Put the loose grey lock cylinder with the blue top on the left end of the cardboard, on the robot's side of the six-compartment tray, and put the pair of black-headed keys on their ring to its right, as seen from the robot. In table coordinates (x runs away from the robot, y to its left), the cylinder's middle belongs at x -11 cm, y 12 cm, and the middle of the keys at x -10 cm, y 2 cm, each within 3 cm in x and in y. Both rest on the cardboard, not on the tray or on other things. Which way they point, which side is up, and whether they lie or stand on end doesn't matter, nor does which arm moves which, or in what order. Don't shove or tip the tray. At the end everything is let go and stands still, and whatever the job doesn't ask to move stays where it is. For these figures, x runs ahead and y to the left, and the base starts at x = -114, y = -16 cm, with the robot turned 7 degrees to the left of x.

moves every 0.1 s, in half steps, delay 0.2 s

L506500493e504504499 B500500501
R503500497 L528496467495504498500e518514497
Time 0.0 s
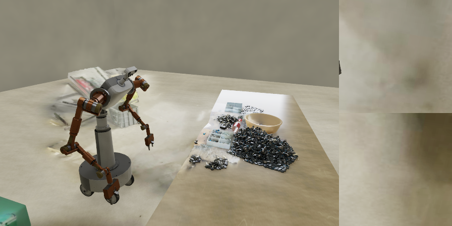C520 R387834626514599494464500407084e306719653 L448833846512599497465502406084e378710875

R503500497 L551494434490508497500e536526494
R503500497 L576490403486512497500e558540488
L595482376481514497500e576548481
L610470353479518495500e596554475
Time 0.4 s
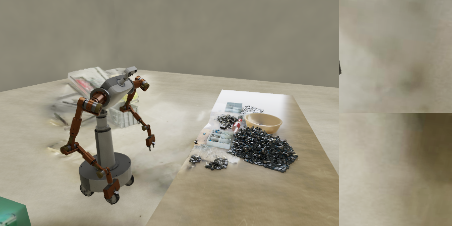C520 R387834626514599494464500407084e307719653 L456832835511599491461496408084e385714874

L622456336478524494500e615556470
L629440325478530494500e632552463
L633420319480534493500e648546455
L631400319481538490500e663536449
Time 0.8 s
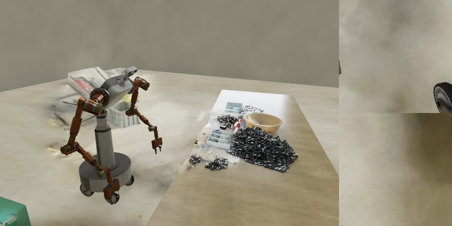C520 R387834626514599494465500407084e307719653 L479825802510596474445484418084e408724867

L626384324481542490500e672520445
L619370337486544491500e681504442
L613356355490546487500e687484439
L605346375494548485500e688464441
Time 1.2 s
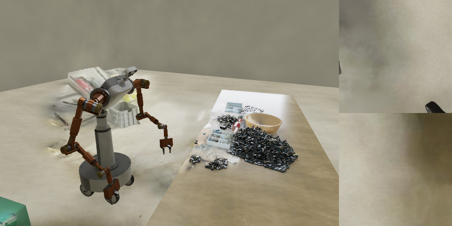C520 R387834626514599494465500406084e307719653 L503802765504592461423478440084e442728856

L598340399499548486500e684444443
L592336423504546483500e674424446
L586338451509546484500e667406454
L582338474512544482500e653390463
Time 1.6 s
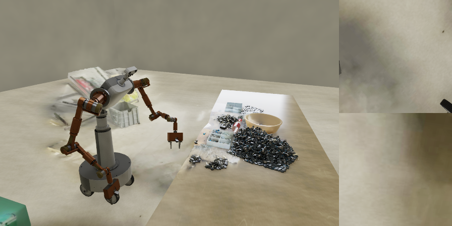C520 R387834626514599494465500406084e307719653 L522771744498592460405486472084e479718845

L578340495515540483500e639380471
L571346517518536484500e622372482
L566348532518530486500e606368490
L561354540519526488500e587368498
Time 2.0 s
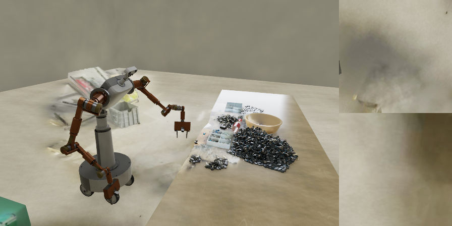C520 R387834626514599494464500407084e307719653 L537739742497596472400497502084e508695838

L554362554520524490500e573372505
L545370560518520491500e557380514
L536380563517516493500e544388519
L529392562516512496500e532400522
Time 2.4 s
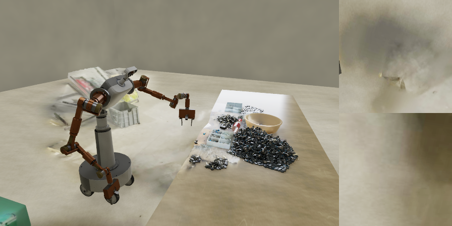C520 R387834626514599494464500407084e307719653 L548710753499599487402502520084e524670838

L521406558514510497500e524414523
L514420551510508498500e515428522
L510438541508506499500e510444520
L507458528506504498500e506462515
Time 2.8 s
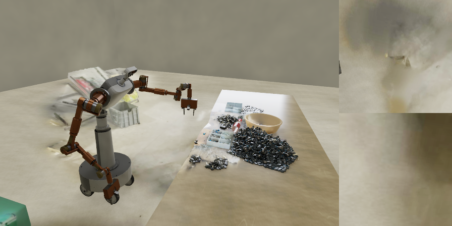C520 R387834626514599494464500407084e307719653 L552691766500600498404501528084e530652842

L505474517e502478510
L500490506e500492506
hold
hold
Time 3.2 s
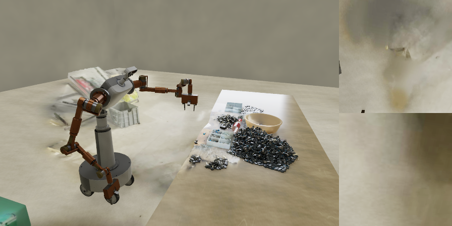C520 R387834626514599494464500407084e307719653 L553684770501600500405501530084e532645844

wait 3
B505500495
B510500489
B514500484
B518499482
B519499480
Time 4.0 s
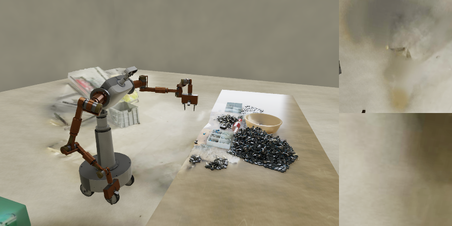C520 R387834625514599494464500407084e307719653 L554685768501600500405501531084e534645842

B519499479
B519499479
B519499479
B518499479
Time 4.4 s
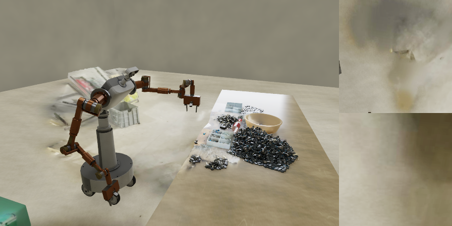C520 R386834621514599493460500408084e307719652 L558685757501600500406501534084e541645832

B518499479
B518499479
B519499479
B519499479
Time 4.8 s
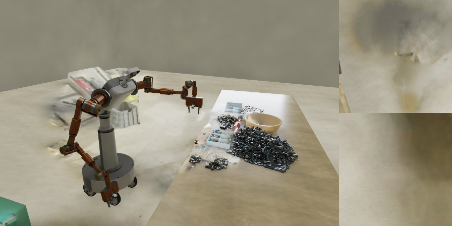C520 R384834617514599493456500410084e307719651 L562685746501600500408501538084e548645822

B519499479
B519499479
B519499479
B519499478
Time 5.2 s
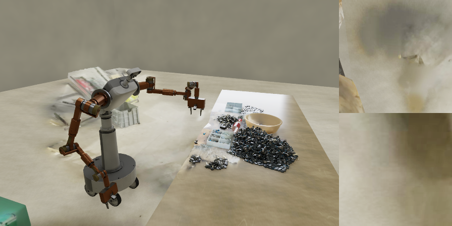C520 R383834613513599492453500412084e307719650 L566685735501600500409501542084e554645811

B519499478
B519499479
B519499479
B519499479
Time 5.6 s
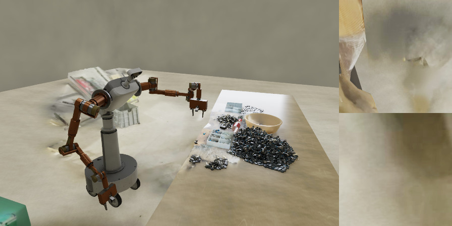C520 R381834610513599492449500414084e307719650 L569685723501600500411501546084e561645800

B519499479
B519499479
B519499479
B519499479
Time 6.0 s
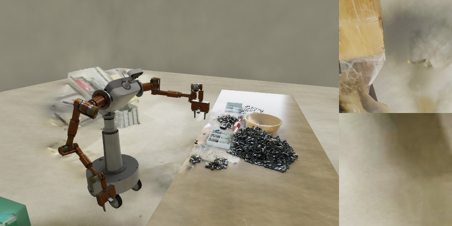C520 R379834606513599491446500416084e306719649 L572685712501600500413501549084e566645789

B519499479
B519499479
B519499479
B519499479
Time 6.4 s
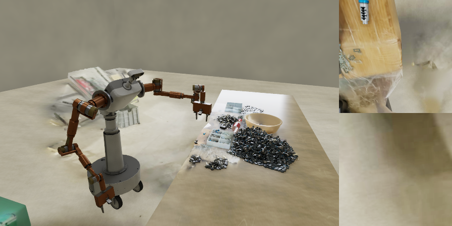C520 R377834602512599491442500418084e306719648 L574685701501600500415501553084e572645778

B519499478
B514499484
B509500490
B504500494
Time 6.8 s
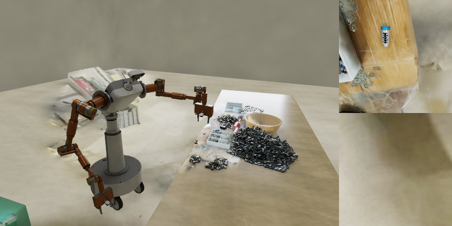C520 R375834599512599490439500421084e306719647 L575685689501600500417501556084e576645767

hold
hold
hold
hold
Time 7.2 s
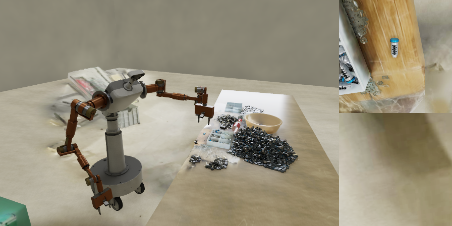C520 R374834598512599490438500422084e305719648 L575685686501600500418501557084e577645763

hold
L505522506501500502477
L510544512501500502477
L516568520501500502469
L520586525500498500474
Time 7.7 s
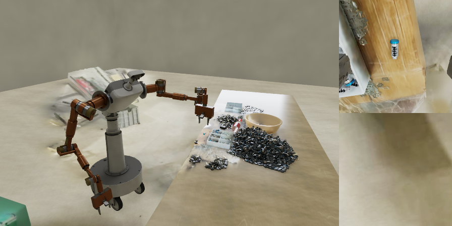C520 R374834598512599490438500422084e305719648 L576689686500600500418500557063e577647765

L516574523500498500491
L511554517
L506526508
L501508504
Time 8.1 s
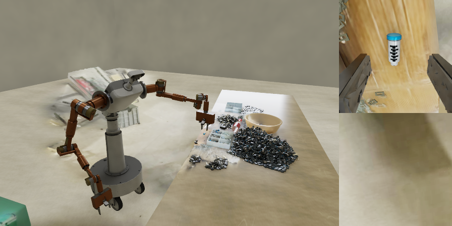C520 R374834598512599490438500422084e305719648 L579704691500600500418500557039e577653771

hold
hold
hold
L503516497500500500495
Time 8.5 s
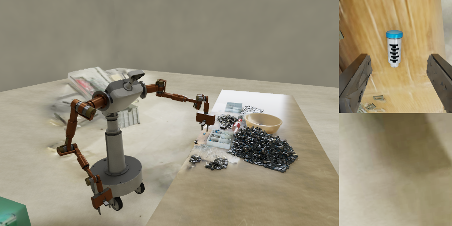C520 R374834598512599490438500422084e305719648 L579704691500600500418500557038e577655772

L507532497500498500495
L504534499500498500493
L501528502500498500494
L498518501
L500512500
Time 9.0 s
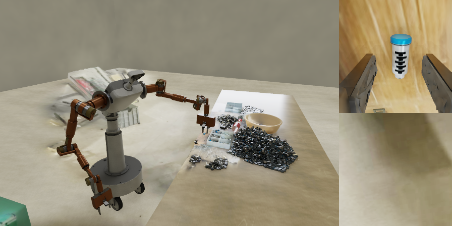C520 R374834598512599490438500422084e305719648 L580710690500600500417500556030e577656772

L500506500500500500495
L500502500500500500495
L500500500500500500493
L500500500500500500493
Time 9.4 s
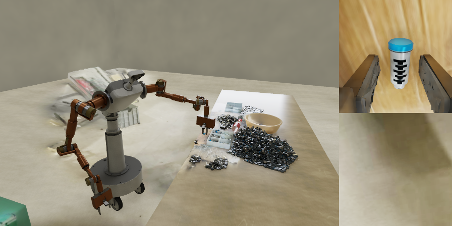C520 R374834598512599490438500422084e305719648 L580712690500600500417500556025e576657773

L500500500500500500493
L500500500500500500493
L500500500500500500493
L500500500500500500494
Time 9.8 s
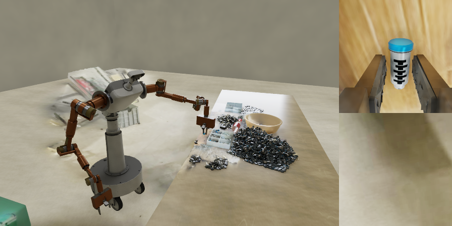C520 R374834598512599490438500422084e305719648 L580712690500600500417500556015e576657773

L500500500500500500495
L500500500500500500495
L500500500500500500495
L500486500500500500507
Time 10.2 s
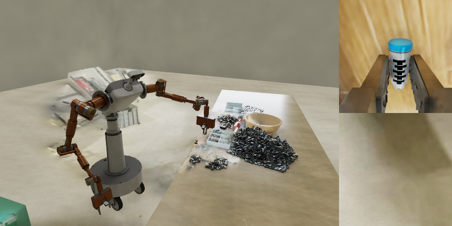C520 R374834598512599490438500422084e305719648 L580712690500600500417500556013e576657773

L500474500
L500470500
L502470499
L500484500
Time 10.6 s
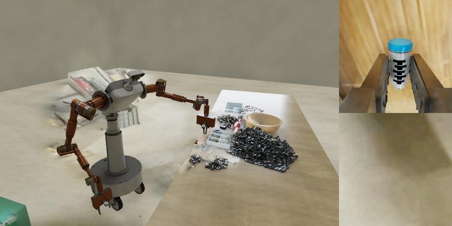C520 R374834598512599490438500422084e305719648 L580708691500600501417500556013e577656772

L500494500
hold
hold
hold
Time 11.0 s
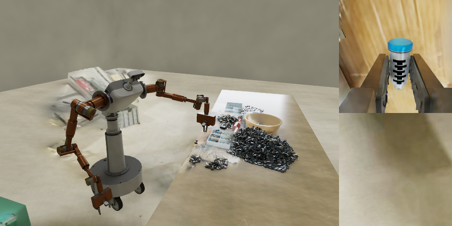C520 R374834598512599490438500422084e305719648 L580706691500600500417500556013e577655773

L511498520
L523496538
L537496558
L545498574
L535514559
L521530535
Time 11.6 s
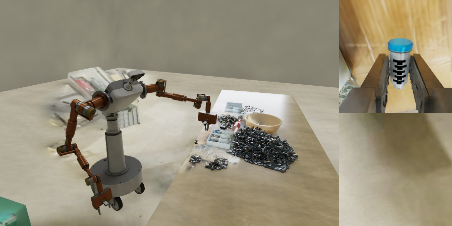C520 R373834598512599490438500422084e305719648 L587705701500600500417500556013e578655781

L509530514
L504524505
L500516500
L498510501
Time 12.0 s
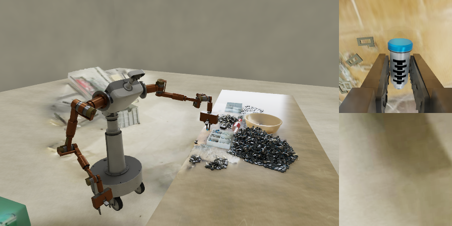C520 R374834598512599490438500421084e305719647 L590710707500600500417500555013e578656788

L500504500500500500516
L500502500500500500516
L500500500500500500505
hold
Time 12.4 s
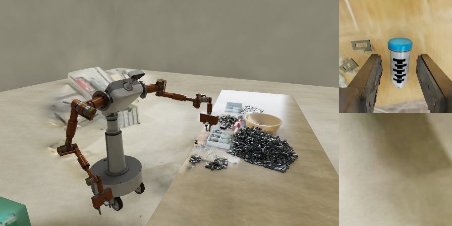C520 R374834598512599490438500421084e306719647 L590712707500600500417500555028e578656788

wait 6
L500478500
L500456500
L482444468500500500505
L464442439500500500505
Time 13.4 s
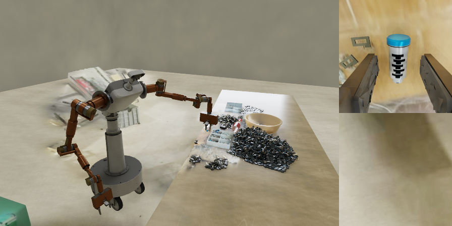C520 R374834598512599490438500421084e306719647 L590708707500600501417500555028e578655785

L446466413500498500500
L438496401500494500500
L432508396500490500505
L432506396500488500505
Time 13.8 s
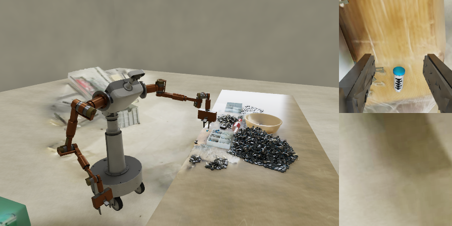C520 R374834598512599490438500421084e306719647 L580701691500600501415499553033e577652771

L435506396500486500505
L434506396499486498500
L438506404499486498500
L441504411500486500500
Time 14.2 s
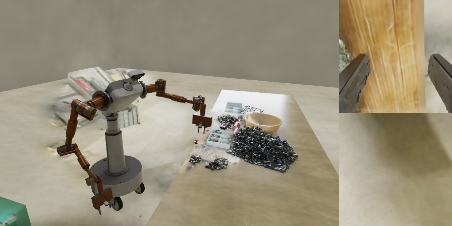C520 R374834598512599490438500421084e306719647 L566703670500600501410500543041e571652751

L457504434500488500500
L468502454500492500500
L484500477
L494500492
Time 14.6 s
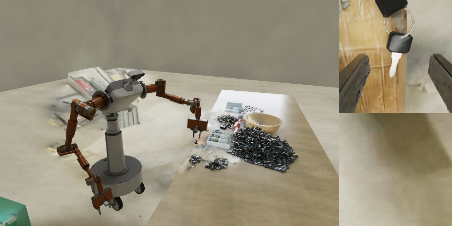C520 R374834598512599490438500422084e305719648 L556704655500600501406500535041e565652737

hold
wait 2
L505512509
L511526517
L509532514500498500500
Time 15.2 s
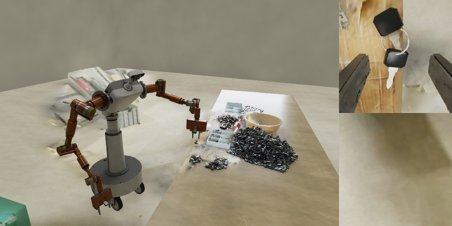C520 R373834598512599490438500422084e305719648 L556704654500600501406500535041e564652735

L505532506
L501524502
L498518501
L500512500
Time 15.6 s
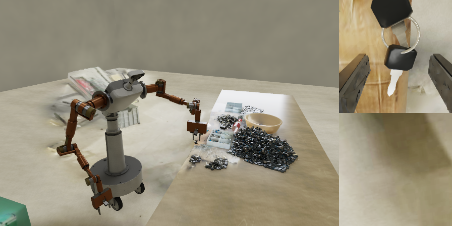C520 R373834598512599490438500422084e305719648 L557710655500600501406500534041e564655737

L500510500
L500506500500498500495
L500502500500498500495
L500500500500500500493
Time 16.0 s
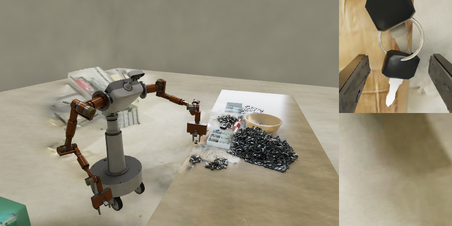C520 R373834598512599490438500422084e305719648 L557712655500600501406500534038e564656737

L501500502500500500493
L501500502500500500493
L500500500500500500493
L500500500500500500493
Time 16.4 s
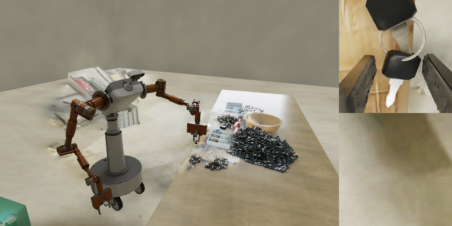C520 R373834598512599490438500422084e305719648 L557712655500600501406500533029e564656737

L500500500500500500493
L500500500500500500493
L500500500500500500495
L500500500500500500507
